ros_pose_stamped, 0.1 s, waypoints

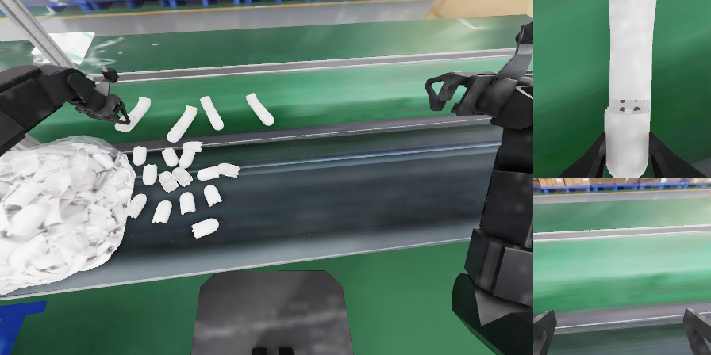R 591 -367 226, 93 2 -38, 3 -100 1, 99. L 682 467 37, 26 -6 -96, -24 -97 -1, 31. Base. Camera 219 23 488, 50 0 -87, 0 -100 0
right_pose: {position: {x: 0.5913, y: -0.3670, z: 0.2262}, orientation: {x: -0.829, y: -0.013, z: -0.559, w: 0.005}}
right_gripper: {position: 0.0992}
left_pose: {position: {x: 0.6817, y: 0.4665, z: 0.0367}, orientation: {x: 0.983, y: -0.122, z: 0.135, w: 0.014}}
left_gripper: {position: 0.0315}
base: {forward: 0.0000, left: 0.0000, turn_left: 0.000}

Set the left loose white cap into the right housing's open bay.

right_pose: {position: {x: 0.5913, y: -0.3660, z: 0.2262}, orientation: {x: -0.830, y: -0.012, z: -0.557, w: 0.008}}
left_pose: {position: {x: 0.6857, y: 0.4605, z: 0.0307}, orientation: {x: 0.983, y: -0.121, z: 0.137, w: 0.014}}
left_gripper: {position: 0.0261}
